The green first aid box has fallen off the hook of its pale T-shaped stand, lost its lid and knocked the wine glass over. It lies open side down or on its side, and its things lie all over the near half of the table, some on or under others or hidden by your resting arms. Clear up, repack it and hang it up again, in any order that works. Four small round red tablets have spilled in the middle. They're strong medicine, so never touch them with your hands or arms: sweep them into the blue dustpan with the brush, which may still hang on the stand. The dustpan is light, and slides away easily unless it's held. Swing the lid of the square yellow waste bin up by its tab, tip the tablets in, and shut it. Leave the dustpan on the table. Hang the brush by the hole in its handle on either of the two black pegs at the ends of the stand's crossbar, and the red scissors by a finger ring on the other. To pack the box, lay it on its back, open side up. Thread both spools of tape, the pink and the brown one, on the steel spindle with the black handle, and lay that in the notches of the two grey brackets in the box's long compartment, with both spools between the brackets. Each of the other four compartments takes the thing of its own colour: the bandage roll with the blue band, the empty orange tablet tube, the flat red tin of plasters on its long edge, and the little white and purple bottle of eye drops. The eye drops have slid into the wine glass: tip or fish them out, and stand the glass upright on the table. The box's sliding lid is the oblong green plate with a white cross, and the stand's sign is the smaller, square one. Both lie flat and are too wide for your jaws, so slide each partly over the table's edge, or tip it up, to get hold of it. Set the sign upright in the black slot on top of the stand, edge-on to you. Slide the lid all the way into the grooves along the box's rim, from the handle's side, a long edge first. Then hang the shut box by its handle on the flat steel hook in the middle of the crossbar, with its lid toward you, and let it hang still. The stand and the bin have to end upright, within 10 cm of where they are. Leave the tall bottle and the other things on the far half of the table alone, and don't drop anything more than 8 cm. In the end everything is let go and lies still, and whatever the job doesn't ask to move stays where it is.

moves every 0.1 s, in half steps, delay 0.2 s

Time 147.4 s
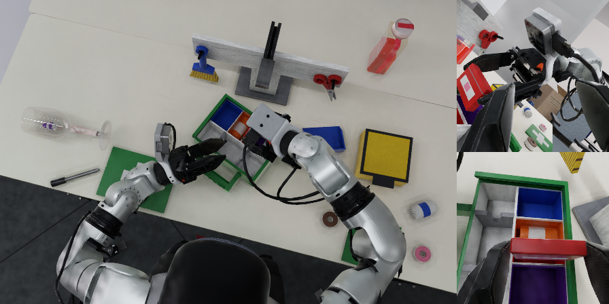C575 R510709318443565551559489580054e558677259 L497695304590467528498432426049e431702253

R498506501
R498512499
R496516499
R499514502
R499514504
R501512504
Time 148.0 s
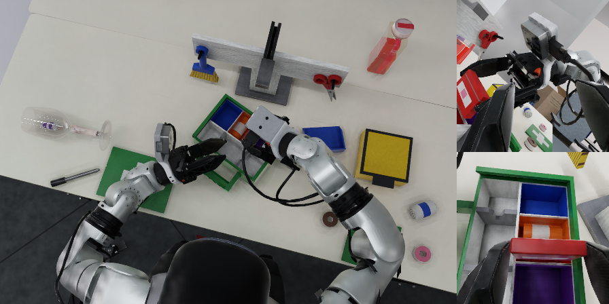C575 R510712317442565550559490581054e557678258 L497695304590467528498432426049e431702253

R501514504
R501514504
R501512502
R500506500
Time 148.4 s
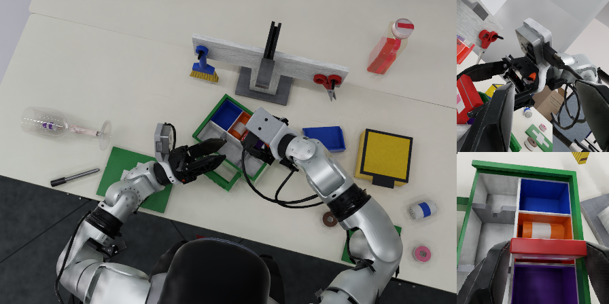C575 R510714318443565550559490580054e557680258 L497695304590467528498432426049e431702253

hold
hold
hold
R498500501502498499514
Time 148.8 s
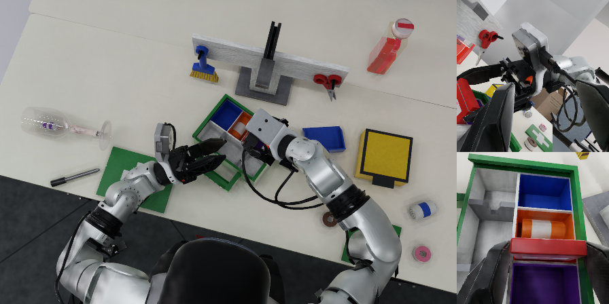C575 R510715318443565550559490580054e557680258 L497695304590467528498432426049e431702253

R498500501502500499505
hold
hold
hold
